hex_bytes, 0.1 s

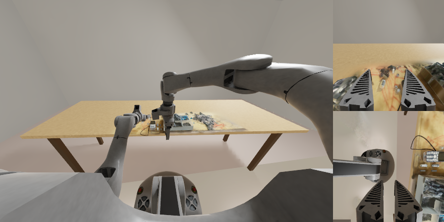R 8 459 484, 0 100 0, -12 0 99, 41. L -213 462 750, 0 45 89, 100 -1 1, 119. Base. Camera 554, 0 48 88, 100 -1 0

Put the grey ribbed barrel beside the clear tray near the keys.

800800800800800800A6E80080080080080080002583A813800
